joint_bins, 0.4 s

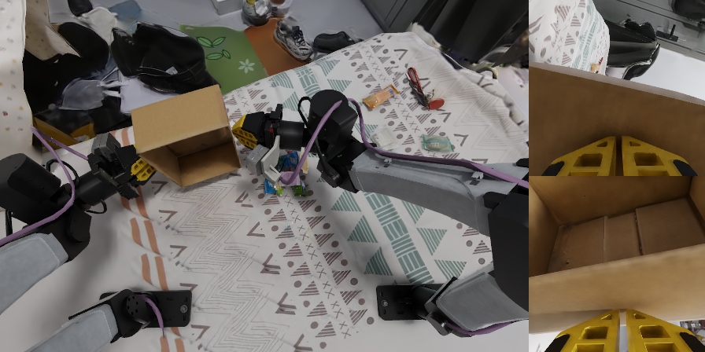R joints 37 117 63 44 -41 -82, 358 95 153, 20 97 -12, 27 6 96, 4. L joints 22 80 22 34 73 -83, 306 263 154, 60 -79 -12, 29 8 95, 4. Camera 138 48 551, 29 -1 -96, -2 -100 1

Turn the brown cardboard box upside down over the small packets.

128 145 123 149 127 127 10 128 160 118 167 129 132 10
